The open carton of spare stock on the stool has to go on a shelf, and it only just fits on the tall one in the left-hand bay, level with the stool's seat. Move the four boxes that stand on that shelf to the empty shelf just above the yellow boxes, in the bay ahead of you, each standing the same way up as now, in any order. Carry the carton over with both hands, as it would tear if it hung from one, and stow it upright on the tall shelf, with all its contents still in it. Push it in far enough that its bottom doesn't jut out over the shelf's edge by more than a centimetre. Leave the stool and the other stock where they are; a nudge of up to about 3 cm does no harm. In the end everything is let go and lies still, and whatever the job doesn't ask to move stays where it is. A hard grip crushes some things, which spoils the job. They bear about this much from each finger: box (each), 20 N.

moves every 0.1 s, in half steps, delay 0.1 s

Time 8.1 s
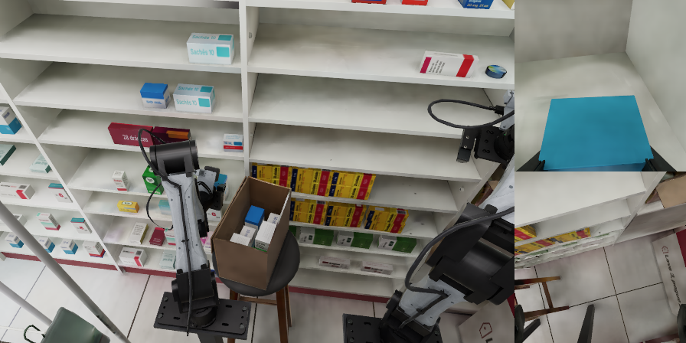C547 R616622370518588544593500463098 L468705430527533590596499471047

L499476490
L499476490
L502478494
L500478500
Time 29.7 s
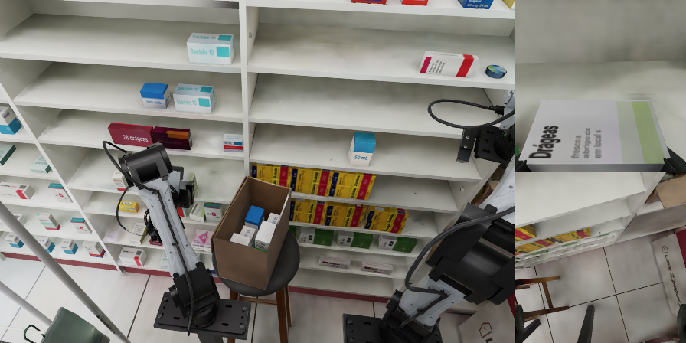C547 R616621370518588544593500463098 L440703431513527595599498487064

hold
hold
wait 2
L502492476496500498500
L502482452494500498500
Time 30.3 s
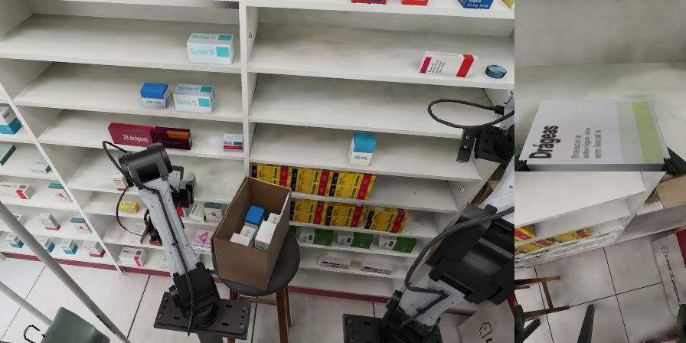C547 R616621370518588544593500463098 L440703431513527596599499487064

L515452425490500501500
L526424418492500503500
L552398440494500502500
L569392463
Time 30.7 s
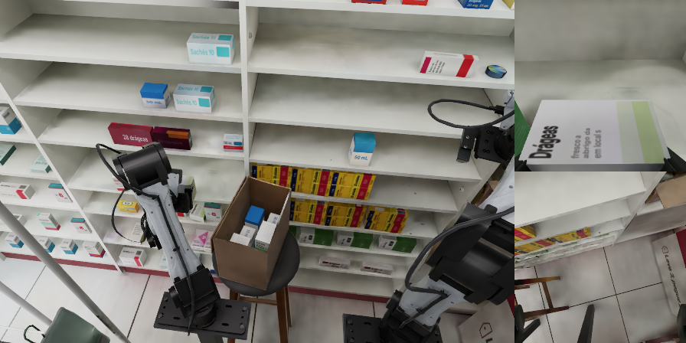C547 R616621370518588544593500463098 L442694420511529595599500488064

L581398478492498497500
L587410484485496493500
L581426478479492487500
L572438477473488486500
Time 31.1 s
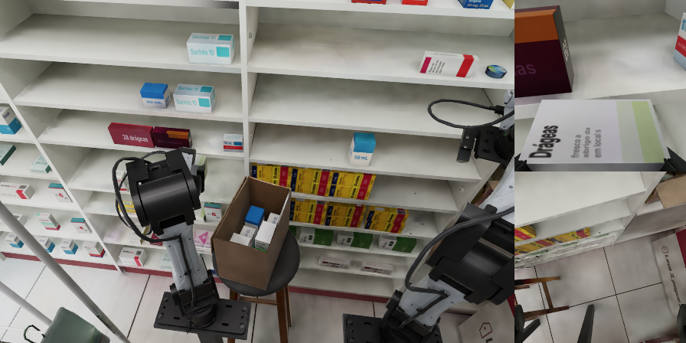C547 R616621370518588544593500463098 L456667418515521597598507484064

L574448477471486486500
L575448481471484488500
L571468483471482490500
L561490484473482492500
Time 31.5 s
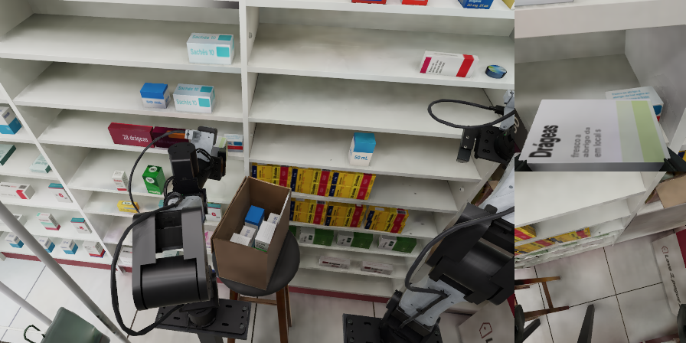C547 R616621370518588544593500463098 L474647415518521596598503481063

L553506486475480494500
L531512490480480497500
L535500491488482499500
L546490493494482498500
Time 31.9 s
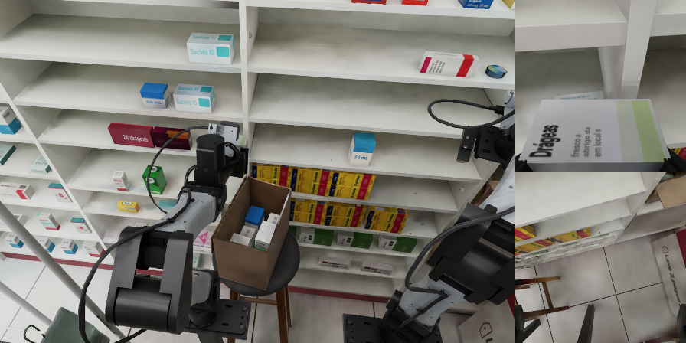C547 R616621370518588544593500463098 L485648413517529594598501482063

L562486491498484498500
L548486495498486498500
L542492499498482498500
L546498499498482498500
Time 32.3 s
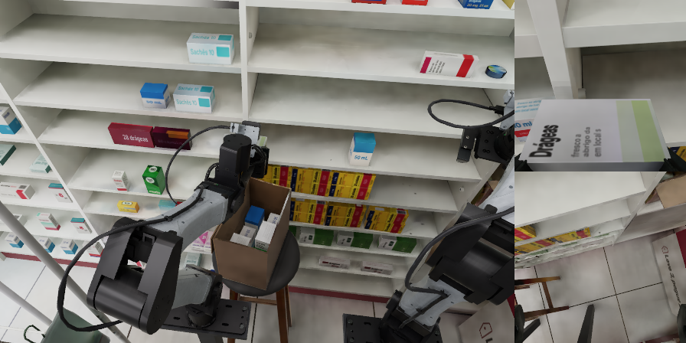C547 R616621370518588544593500463098 L497647411516530594599501483063

L566498497498484498500
L552494498500486498500
L546488501504482498500
L552486500504482498500
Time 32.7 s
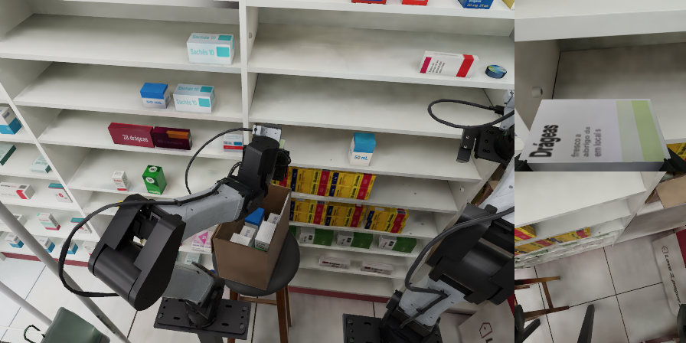C547 R616621370518588544593500463098 L509648409515532593599501483063

L566486499506484496500
L556484500506486496500
L550482500506484496500
L556482500506484496500
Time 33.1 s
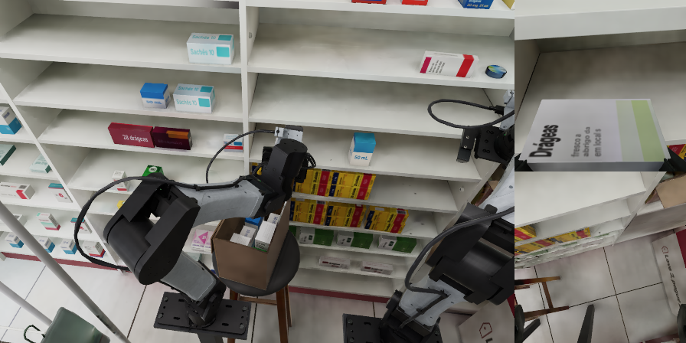C547 R616621370518588544593500463098 L521648408515532594599502484063

L570484497506486496500
L558490496504488496500
L554492500504488496500
L559490506506486496500
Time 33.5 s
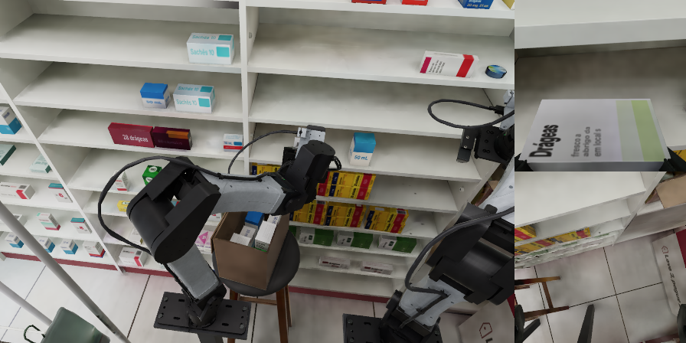C547 R616621370518588544593500463098 L533647407515531594599501484063

L573492507504488498500
L554494502504490498500
L536498525504490498500
L521502547504488500500
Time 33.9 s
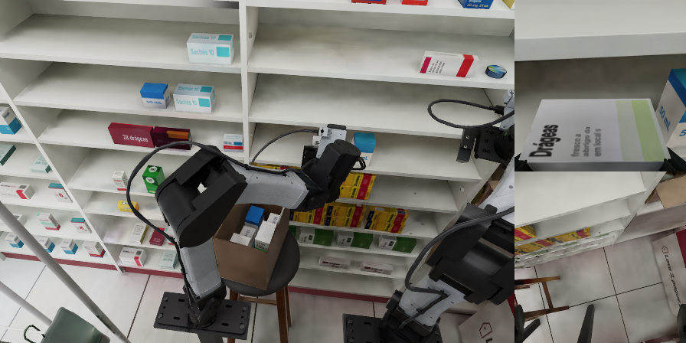C547 R616621370518588544593500463098 L544647408515529594599501484063

L520504553504488500500
L512506553504490500500
L507506546504492500500
L507506542
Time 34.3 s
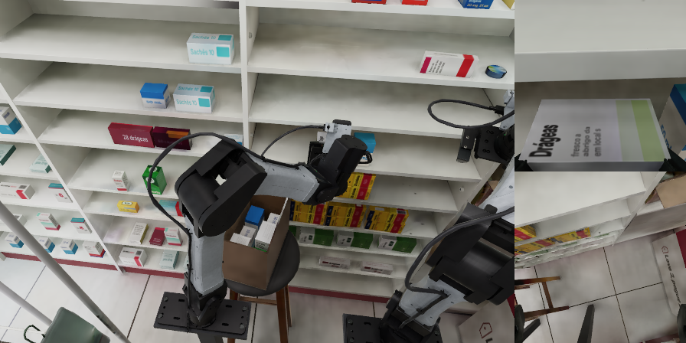C547 R616621370518588544593500463098 L547649415512528595599500488063

L509506535
L508504523
L505506516
L503510510
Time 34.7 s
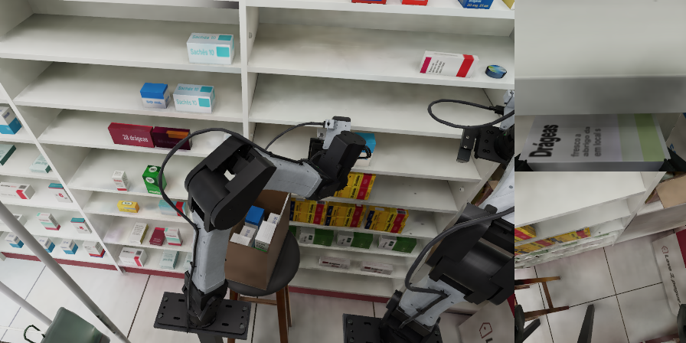C547 R616621370518588544593500463098 L548650420511527596599500489063

L503516508
L501522508
L498526506
L496526506
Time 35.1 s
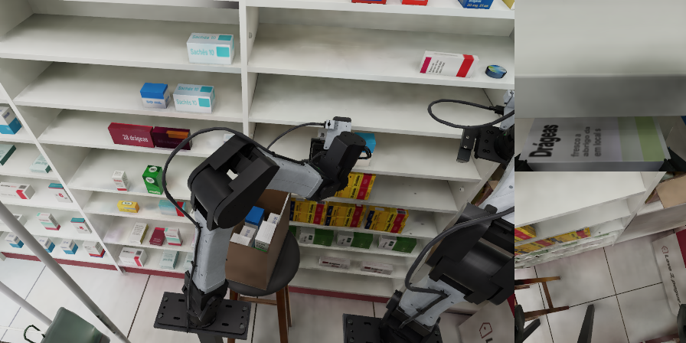C547 R616621370518588544593500463098 L549651421512526596599499488063

L494524504
L492522503498498506500
L492522501498498506500
L492522501496498506500
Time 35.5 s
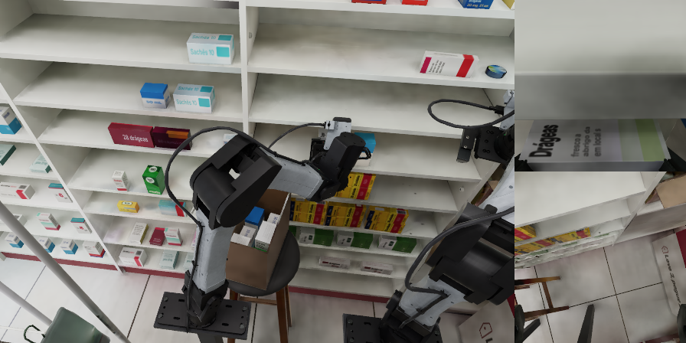C547 R616621370518588544593500463098 L550651421512525596599498488063

L492522501496496506500
L494520500496496504500
L494516500
L494510500
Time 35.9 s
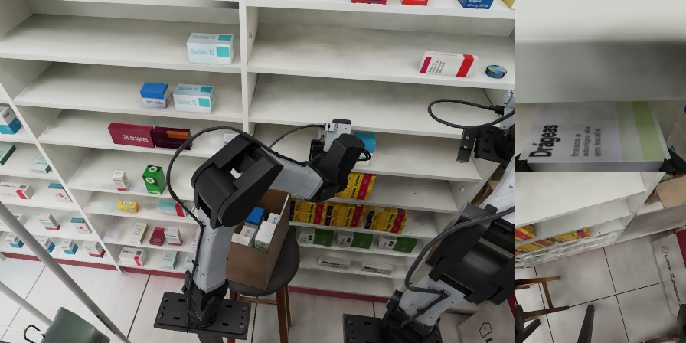C547 R616621370518588544593500463098 L550653421512526596599499488063

L494504498
L494504498
L496504500
L498502500
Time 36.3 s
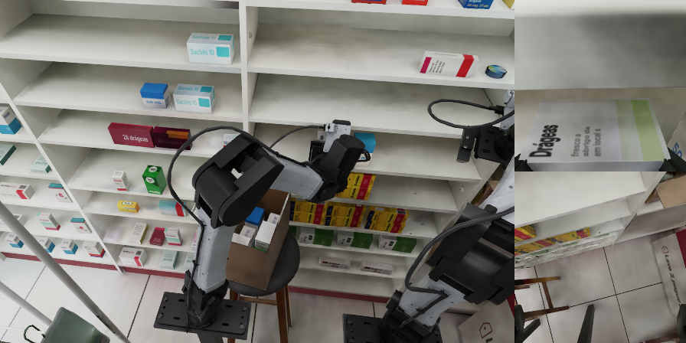C547 R616621370518588544593500463098 L549653421511527596599500489063

hold
hold
hold
hold
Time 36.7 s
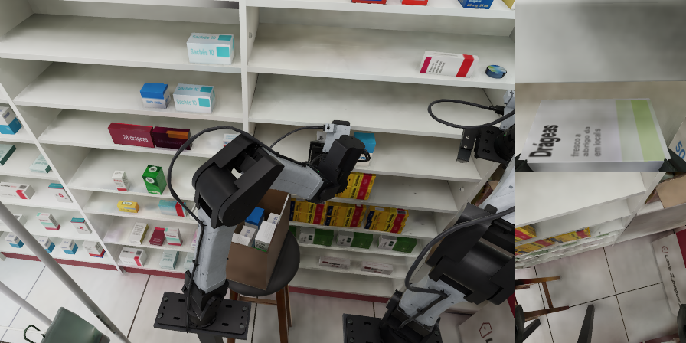C547 R616621370518588544593500463098 L549654421510527596599500489063

L500498500502500500524
L500498500502500500524
L502498500502500500513
hold
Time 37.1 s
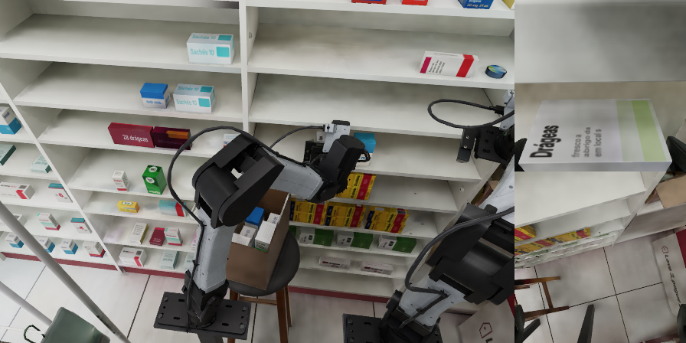C547 R616621370518588544593500463098 L548654421510527596599500490086

hold
hold
L499496480
L497496460
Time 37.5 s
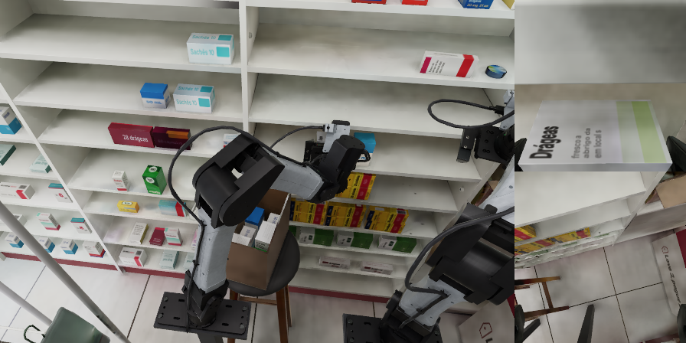C547 R616621370518588544593500463098 L548654421509527596600500490087

L491490434496502502500
L490470417496502498500
L491458436498500494500
L461466455496498494500
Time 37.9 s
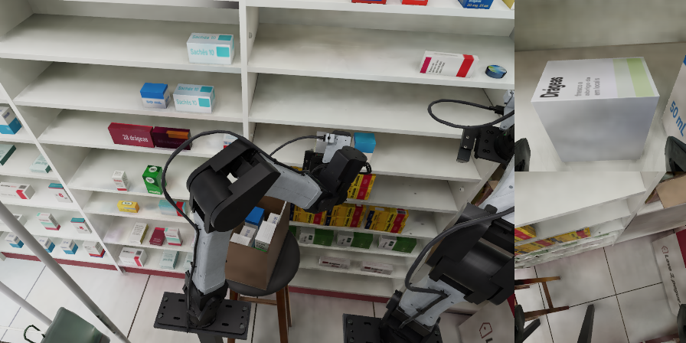C547 R616621370518588544593500463098 L548655413510529595599503489087

L432488469492498499500
L414500470488498503500
L411494486490498499500
L416492498492502497500
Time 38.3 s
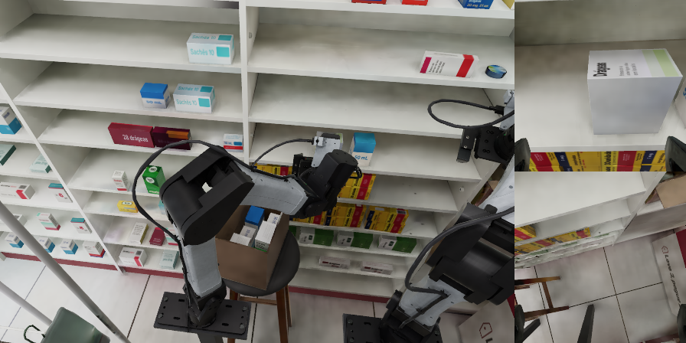C547 R616621370518588544593500463098 L538653407508531595600502490087

L414500502492504499500
L440502500494506498500
L446500500494510500500
L444498500494512500500
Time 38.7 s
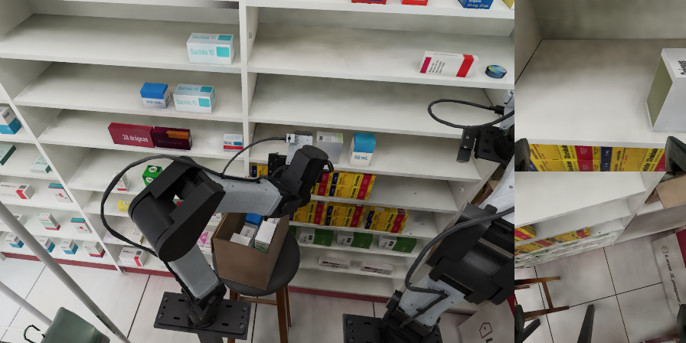C547 R616621370518588544593500463098 L523654409506534594600501494087

L424498504494510500500
L444494500496510498500
L450496500496512500496
L448502498494514500500
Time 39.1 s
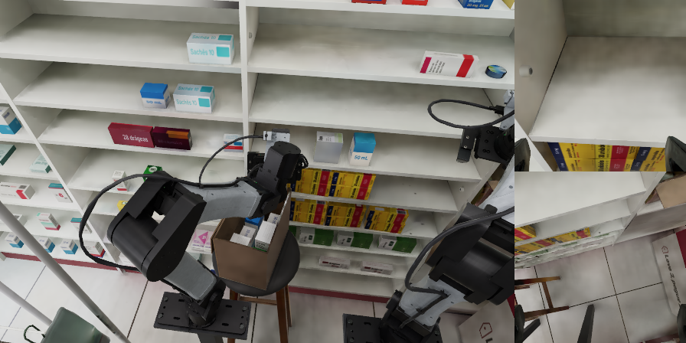C547 R616621370518588544593500463098 L511654410505535593600500495086

L430504501494512502500
L450500498496512500500
L456500497496514500500
L452502498494516500500
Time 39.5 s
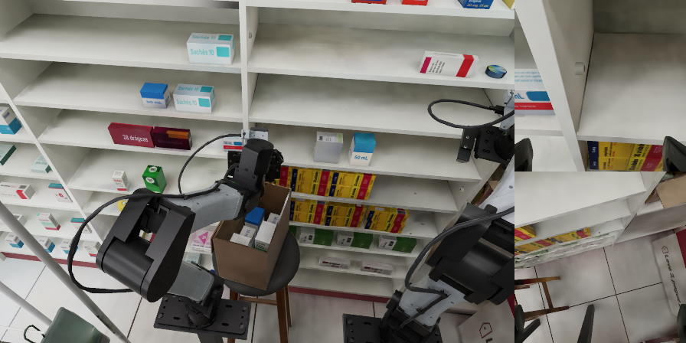C547 R616621370518588544593500463098 L498655412504537593600500496083

L432504501494514500500
L454500497496514500500
L462504495496516500500
L460510497496518500500
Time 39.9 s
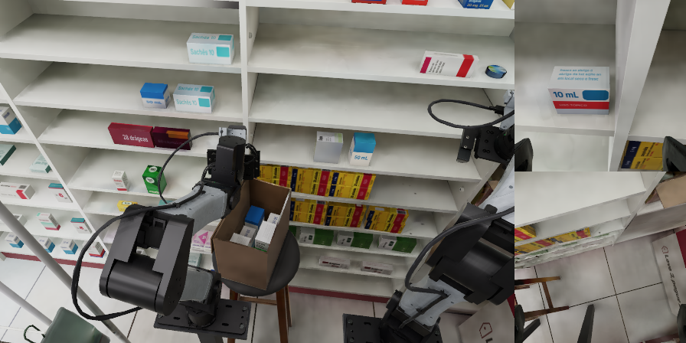C547 R616621370518588544593500463098 L485656413504540592600500496083

L438510499498516500500
L456506497500516500500
L466506500502520498500
L466508504506520498500
